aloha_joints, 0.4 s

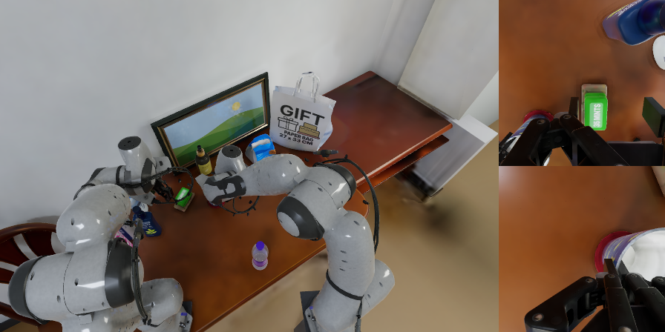R joints 30 25 9 -119 15 151 79, 468 113 98, 0 24 -97, 82 56 14, 6. L joints 11 -17 -8 -148 -3 131 30, 419 331 220, 0 1 -100, 43 90 1, 70. Camera -151 -28 1222, 57 0 -82, -4 -100 -3
[0.198, -0.292, -0.134, -2.582, -0.048, 2.292, 0.525, 0.79, 0.527, 0.428, 0.165, -2.074, 0.263, 2.637, 1.386, 0.07]

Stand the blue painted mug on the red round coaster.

[0.188, -0.321, -0.138, -2.585, -0.054, 2.267, 0.533, 0.62, 0.523, 0.427, 0.166, -2.064, 0.263, 2.617, 1.378, 0.36]
